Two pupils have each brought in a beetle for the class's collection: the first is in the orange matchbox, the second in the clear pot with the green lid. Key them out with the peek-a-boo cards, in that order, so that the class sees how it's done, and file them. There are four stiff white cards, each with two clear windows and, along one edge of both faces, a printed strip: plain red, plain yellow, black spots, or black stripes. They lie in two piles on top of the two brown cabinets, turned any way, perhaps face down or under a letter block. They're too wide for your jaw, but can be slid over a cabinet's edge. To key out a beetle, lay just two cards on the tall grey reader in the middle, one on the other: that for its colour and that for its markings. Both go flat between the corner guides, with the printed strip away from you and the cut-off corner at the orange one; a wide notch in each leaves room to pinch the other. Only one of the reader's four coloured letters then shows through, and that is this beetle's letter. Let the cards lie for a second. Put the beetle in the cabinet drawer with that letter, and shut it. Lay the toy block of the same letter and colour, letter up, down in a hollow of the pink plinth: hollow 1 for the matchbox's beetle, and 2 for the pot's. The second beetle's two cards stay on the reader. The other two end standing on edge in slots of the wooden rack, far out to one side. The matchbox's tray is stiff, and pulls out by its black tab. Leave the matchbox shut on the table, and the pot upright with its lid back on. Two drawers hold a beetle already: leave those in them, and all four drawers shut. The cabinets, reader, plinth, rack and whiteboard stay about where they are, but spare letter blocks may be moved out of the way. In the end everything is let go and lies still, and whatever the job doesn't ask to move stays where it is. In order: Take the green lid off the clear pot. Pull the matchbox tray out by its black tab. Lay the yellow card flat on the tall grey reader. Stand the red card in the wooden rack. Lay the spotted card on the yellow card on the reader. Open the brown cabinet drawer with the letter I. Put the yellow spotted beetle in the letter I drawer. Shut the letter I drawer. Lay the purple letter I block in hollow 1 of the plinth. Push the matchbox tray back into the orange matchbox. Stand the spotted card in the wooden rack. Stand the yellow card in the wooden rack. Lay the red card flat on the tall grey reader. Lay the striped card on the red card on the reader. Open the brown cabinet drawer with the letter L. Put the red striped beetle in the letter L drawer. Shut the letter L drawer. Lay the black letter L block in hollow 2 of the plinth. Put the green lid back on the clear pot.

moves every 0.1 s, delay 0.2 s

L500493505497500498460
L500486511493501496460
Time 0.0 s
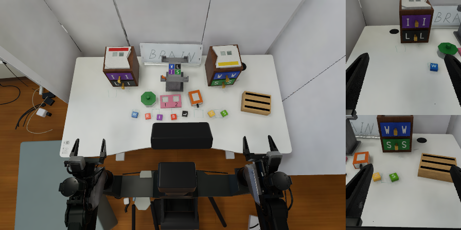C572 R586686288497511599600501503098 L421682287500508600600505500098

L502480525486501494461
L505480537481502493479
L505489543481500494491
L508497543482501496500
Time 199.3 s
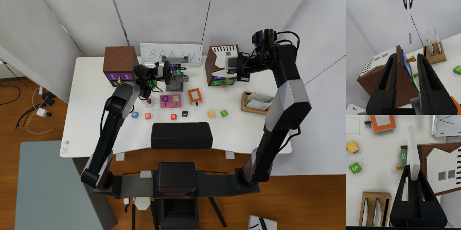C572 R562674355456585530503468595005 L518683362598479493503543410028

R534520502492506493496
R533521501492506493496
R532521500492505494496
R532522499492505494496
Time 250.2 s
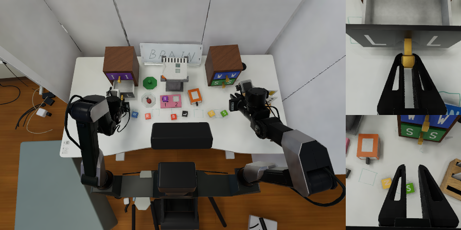C572 R569690337484564575598500521020 L434734351500563577600500500014

L500500491
L500500491
L500500493
L500500497
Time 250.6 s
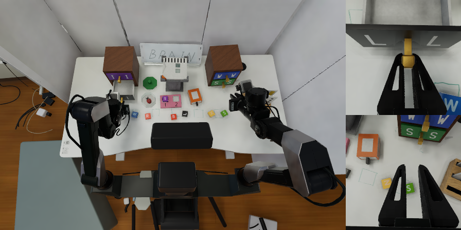C572 R569690337484564575598500521020 L434734347500563577600500500014

hold
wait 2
L500499499500499500521
L500499499500499500521
L501500499500500500516
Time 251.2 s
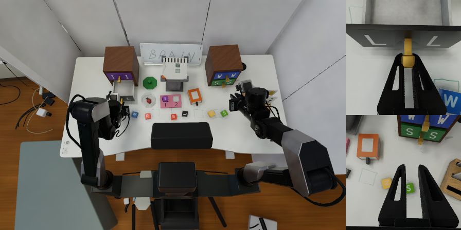C572 R569690337484564575598500521020 L434734346499563577600500501018

hold
hold
hold
hold
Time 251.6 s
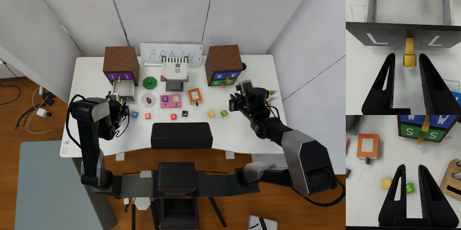C572 R569690337484564575598500521020 L434734346499563577600499502033

L500488498
L501475496
L511464492497496499500
L521460488494491498500
L535468499494492496500
L541479511494494495500
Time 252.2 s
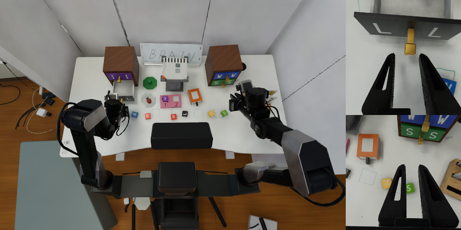C572 R569690337484564575598500521020 L435729341493571570600501508034

L535491512493496497500
L533499511492496498500
L535504512491495498500
L539506514490496498500
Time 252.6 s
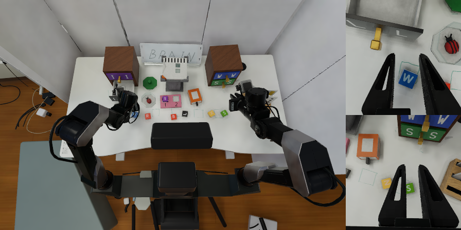C572 R569690337484564575598500521020 L448722343490578561598497519034

L525505510494499499500
L522509510494499500500
L521513509492496500500
L524513513494497499500
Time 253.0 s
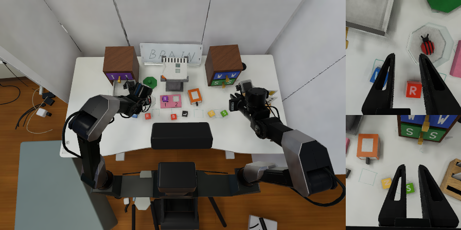C572 R569690337484564575598500521020 L459723347489585552597497525034

L519514509494498500500
L515512506495498500500
L510508504497499500500
L506509503
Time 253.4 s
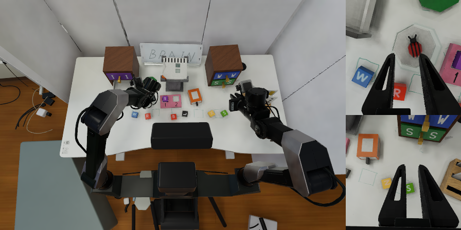C572 R569690337484564575598500521020 L466727350487588545595499531034

L504509502498500500500
L504509502
L504509503
L504509503499499499500
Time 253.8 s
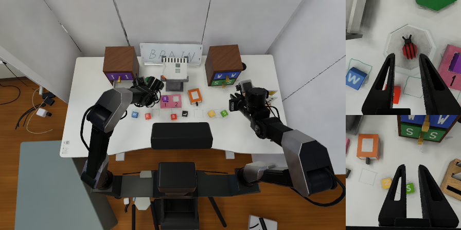C572 R569690337484564575598500521020 L468730352486589543595500531034

L503509502
L502507502
L502504501
L501501501
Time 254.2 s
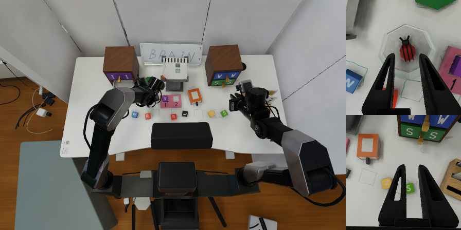C572 R569690337484564575598500521020 L468732352486590542595500532034

hold
hold
L502500501
hold
hold
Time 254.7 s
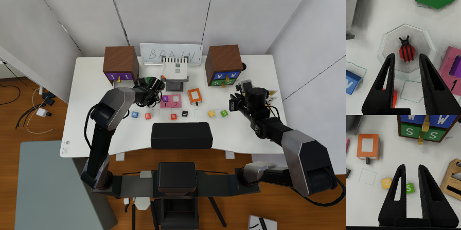C572 R569690337484564575598500521020 L469733352486590541595500532034

hold
L500503502499496500500
L500506503499492500500
L499511502500495501500
L498515500
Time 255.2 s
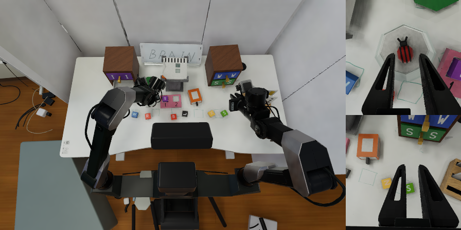C572 R569690337484564575598500521020 L469733353486590541593499536034

L499515499
L498514498
L498510498
L498508498
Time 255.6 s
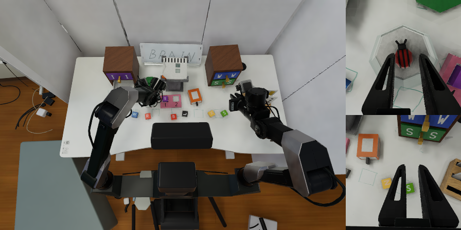C572 R569690337484564575598500521020 L470738354485590540592498538034

L499508499
L499509499499501500500
L498507498
L498507498
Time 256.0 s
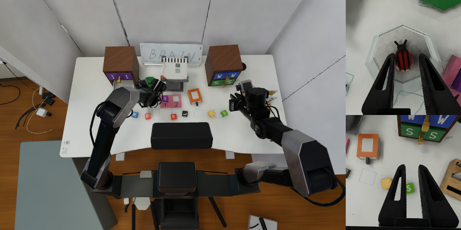C572 R569690337484564575598500521020 L470741354485590541592498538034

L498508499
L498507499
L498505498
L498502498
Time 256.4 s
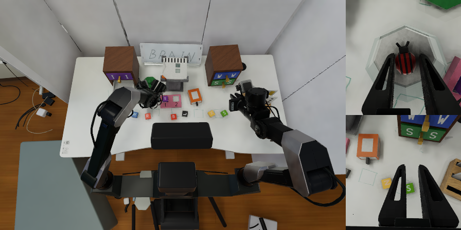C572 R569690337484564575598500521020 L470743354485590541592498539034

L498502498
L499502498
L499502498
L499502498
L499502499
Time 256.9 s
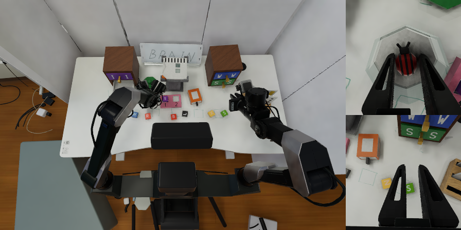C572 R569690337484564575598500521020 L470743354485590541592498538034

L499502499
L499502499
L499502499
L499502499
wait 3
L499501499499500501477
L499501499499500501477
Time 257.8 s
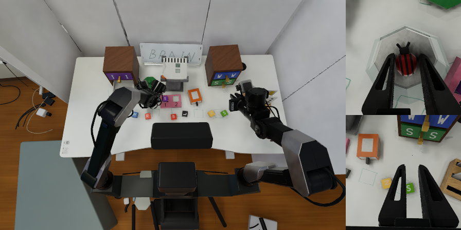C572 R569690337484564575598500521020 L470743354485590541593498538034

L502501500500500499486
L502501500500500499487
L502501500500500499487
L503489500
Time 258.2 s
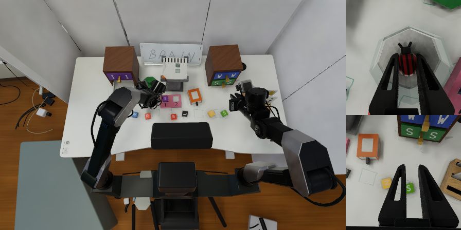C572 R569690337484564575598500521020 L469743353484590540592500538024

L504476500
L504466503502500498490
L505458508505499497490
L505468508505499497490
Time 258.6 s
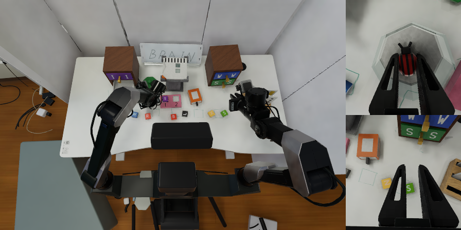C572 R569690337484564575598500521020 L468741352483591537593502537024

L505480507504499498490
L504488504503500499490
L504491504
L504491504503499499490
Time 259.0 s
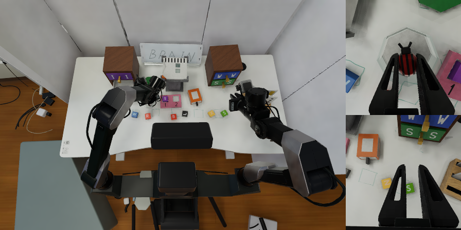C572 R569690337484564575598500521020 L469734353484591539593500538024

L503492504
L503494503
L501495502
L501496502
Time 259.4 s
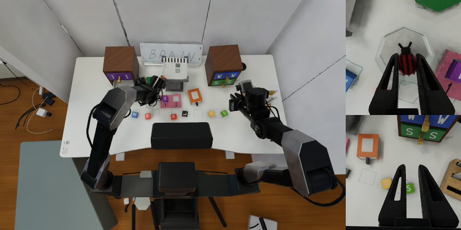C572 R569690337484564575598500521020 L469733353485591539593499538025

L500498501
hold
hold
hold
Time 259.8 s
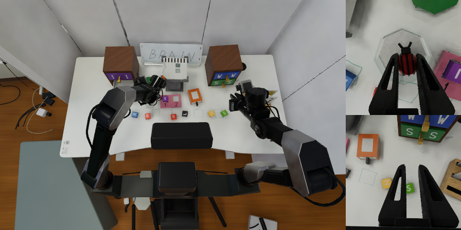C572 R569690337484564575598500521020 L470732354485590540592498538025

L494492502502503501490
L489484503504506503490
L480473506508510503490
L473467508510512503490
L466470508509511502490
L465475509508510501490
